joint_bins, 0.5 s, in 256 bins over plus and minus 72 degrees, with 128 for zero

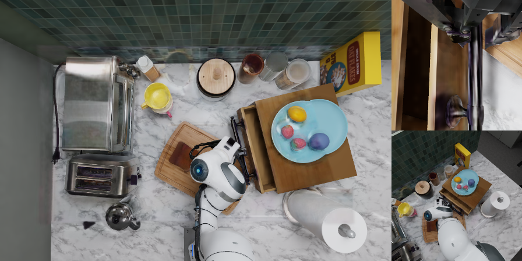R joints 21 4 -29 -148 -58 149 33, 455 -142 77, 11 -48 -87, -18 85 -50, 26. Camera 507 31 1070, 4 2 -100, -1 -100 -2

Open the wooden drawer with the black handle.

140 124 138 124 136 118 140 1
